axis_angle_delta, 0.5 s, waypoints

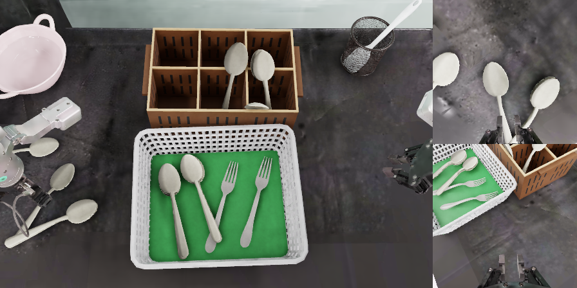R 441 -278 163, 30 57 -76, 88 -47 0, 18. L 412 341 51, 3 -4 -100, -59 -81 2, 17. Camera 152 4 873, 41 2 -91, 2 -100 -1

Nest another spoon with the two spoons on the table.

right position: 0.0 0.0 0.0; gripper: 1.9
left position: 1.2 0.6 -2.5; rotation: 0.25 0.21 0.94 8.4; gripper: 1.8
